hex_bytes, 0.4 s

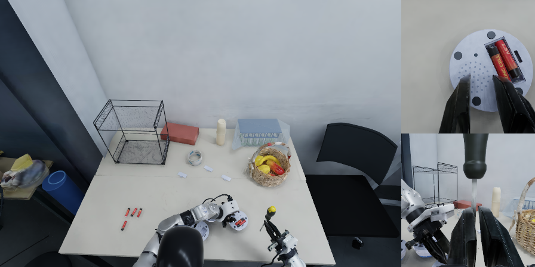R 234 810 297, -50 -33 80, 85 0 53, 4. L 133 947 372, 70 70 11, 19 -3 -98, 20. Camera 1000, -2 72 70, 100 3 0

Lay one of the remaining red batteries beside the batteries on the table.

80A800808800800800FFF8788EA885B2B76E64DD01
